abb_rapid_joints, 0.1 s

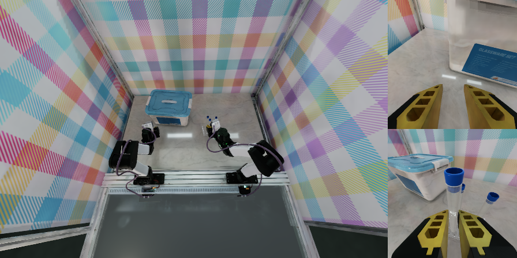R joints 35 82 22 45 9 3, 333 -105 143, 87 42 -26, 43 -90 0, 14. L joints -2 87 16 46 -7 -10, 358 314 75, 90 9 -43, 15 -98 11, 34. Camera -173 -3 963, 51 1 -86, -1 -100 -2
T_ROB_R: MoveAbsJ [35.2,81.6,21.8,45.1,9.3,2.7], vmax, fine, tool0;
T_ROB_R: g_MoveTo 14.1;
T_ROB_L: MoveAbsJ [-2.4,86.5,15.6,45.9,-7.2,-10.5], vmax, fine, tool0;
T_ROB_L: g_MoveTo 34.2;

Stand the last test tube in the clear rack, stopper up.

T_ROB_R: MoveAbsJ [34.6,83.1,21.0,46.3,8.3,2.2], vmax, fine, tool0;
T_ROB_R: g_MoveTo 7.1;
T_ROB_L: g_MoveTo 33.8;
